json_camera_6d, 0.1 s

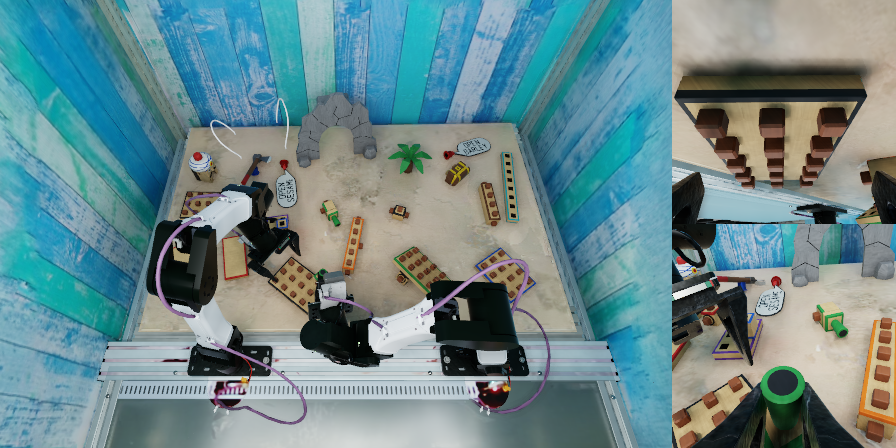R -30 126 875, -22 -75 62, 97 -14 17, 17. L -131 109 960, 43 68 60, 60 -71 37, 90. Camera 943, -2 -49 -87
{"right": {"position": [-0.030, 0.126, 0.875], "rotation": [0.042, -0.644, -0.764, 0.974, -0.144, 0.175], "gripper": 0.017}, "left": {"position": [-0.131, 0.109, 0.960], "rotation": [-0.671, -0.203, 0.713, 0.604, -0.707, 0.368], "gripper": 0.090}}

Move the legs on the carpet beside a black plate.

{"right": {"position": [-0.028, 0.124, 0.883], "rotation": [0.065, -0.672, -0.738, 0.970, -0.131, 0.205], "gripper": 0.000}, "left": {"position": [-0.145, 0.078, 0.946], "rotation": [-0.743, -0.136, 0.655, 0.504, -0.758, 0.414], "gripper": 0.087}}
